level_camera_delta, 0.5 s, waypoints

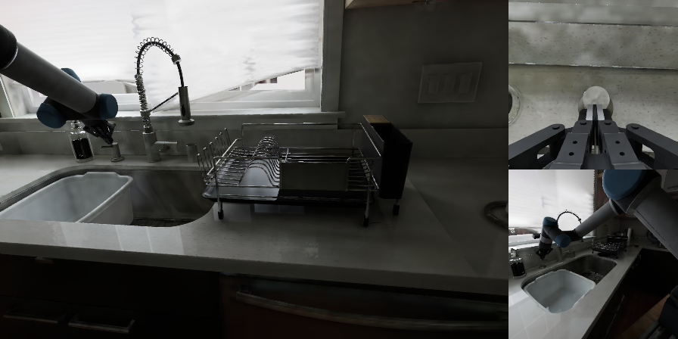R -585 300 1137, 6 86 51, 99 0 -13, 1. Camera 395, -2 37 93, 100 5 0

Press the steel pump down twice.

R501521497499500500499
